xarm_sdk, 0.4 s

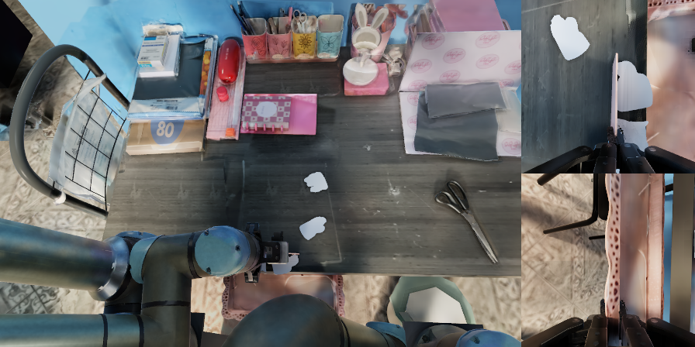R 95 -32 -55, 74 5 -67, 67 0 74, 11. L 214 95 47, 22 -8 -97, -97 -1 -22, 2. Camera 17 -2 863, 44 11 -89, 5 -99 -10
right.set_servo_cartesian([94.8, -32.5, -55.3, 132.2, -1.8, 92.1])
right.set_gripper_position(106)
left.set_servo_cartesian([214.2, 95.3, 47.1, -167.1, -4.8, -90.3])
left.set_gripper_position(17)

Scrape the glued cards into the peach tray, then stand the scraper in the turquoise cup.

right.set_servo_cartesian([94.7, -32.5, -55.2, 132.2, -1.8, 92.1])
right.set_gripper_position(0)
left.set_servo_cartesian([189.1, 95.4, 47.4, -169.9, -4.9, -90.1])
left.set_gripper_position(0)
